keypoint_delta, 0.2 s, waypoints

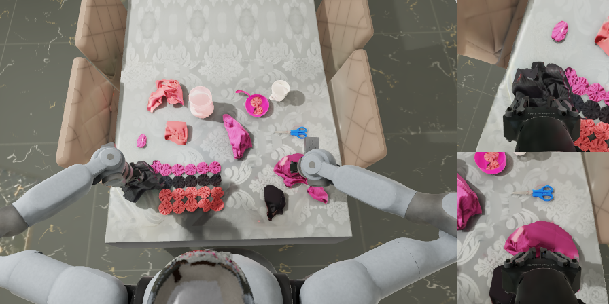R 239 1169 361, 1 96 27, 100 0 -3, 10. L -364 1187 315, -3 100 9, 93 -1 36, 39. Camera 1236, -1 94 34, 100 1 0

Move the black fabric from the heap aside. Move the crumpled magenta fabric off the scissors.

R501507496510500499490500500 L500507497464500486537499515
